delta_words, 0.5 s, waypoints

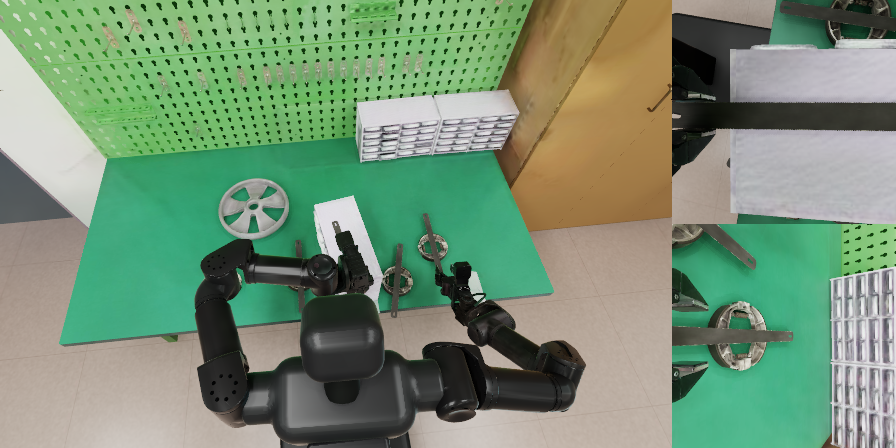R 369 1285 586, -7 49 87, 100 0 8, 45. L 50 1140 452, 8 100 5, 95 -9 29, 23. Camera 1371, -2 85 52, 100 2 0

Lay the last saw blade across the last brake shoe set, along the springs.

R right 1 up 35 near 29 ccw 1 open 1 L left 61 up 22 away 3 tipaway 1 close 23
